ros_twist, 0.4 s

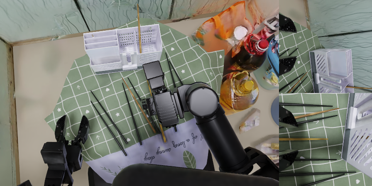R 324 -42 49, 28 3 -96, 11 -99 0, 21. L 284 219 164, 83 -12 -54, -17 -99 -3, 19. Camera 176 35 908, 21 -3 -98, -16 -99 0

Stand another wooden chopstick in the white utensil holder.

right_twist: {linear: {x: -0.001, y: -0.002, z: 0.001}, angular: {x: 0.00, y: 0.00, z: 0.01}}
right_gripper: {position: 0.020}
left_twist: {linear: {x: -0.013, y: 0.017, z: -0.006}, angular: {x: 0.01, y: 0.04, z: 0.01}}
left_gripper: {position: 0.020}
